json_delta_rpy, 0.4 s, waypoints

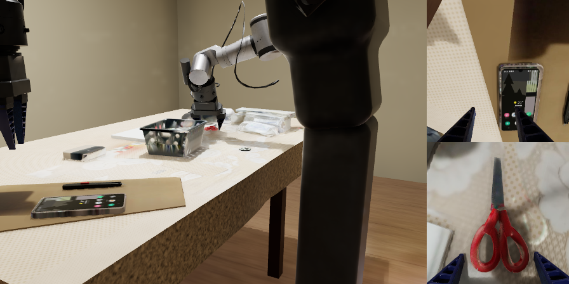R 521 -430 14, 18 -55 -82, -95 -31 0, 71. L 390 480 151, 1 0 -100, 62 -79 0, 42. Camera -216 866 294, 47 -85 -22, -87 -49 0

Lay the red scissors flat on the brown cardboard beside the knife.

{"right": {"position": {"x": -0.3, "y": -0.2, "z": -0.7}, "rotation": {"roll": 0.1, "pitch": 0.1, "yaw": -0.2}, "grip": 0.41}, "left": {"position": {"x": 0.0, "y": -0.1, "z": -0.2}, "rotation": {"roll": -0.1, "pitch": 0.0, "yaw": 0.0}, "grip": 0.42}}
